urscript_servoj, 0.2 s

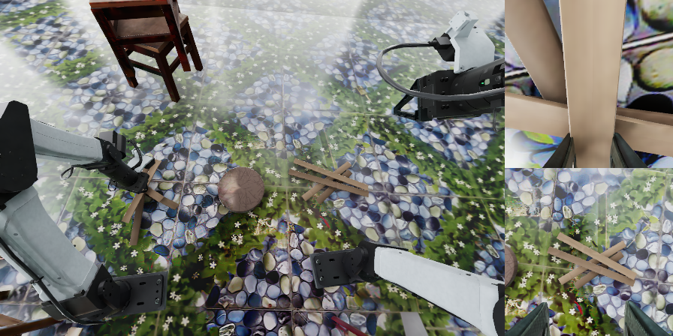R joints -14 76 94 -81 -5 -14, 273 -343 454, 45 -2 -89, 1 -100 3, 50. L joints 8 127 58 -21 0 29, 313 333 39, -2 0 -100, -36 -93 1, 24. Camera 55 0 724, 40 -9 -91, -11 -99 5
servoj([-0.2475, 1.3262, 1.6403, -1.4223, -0.0910, -0.2378]) # right
rq_move(126) # right
servoj([0.1356, 2.2220, 1.0057, -0.3738, 0.0013, 0.5072]) # left
rq_move(192) # left

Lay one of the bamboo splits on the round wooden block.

servoj([-0.2566, 1.2991, 1.4060, -1.2718, -0.1221, -0.4394]) # right
rq_move(125) # right
servoj([0.0676, 2.0657, 1.0086, -0.5212, -0.0025, 0.4186]) # left
rq_move(255) # left
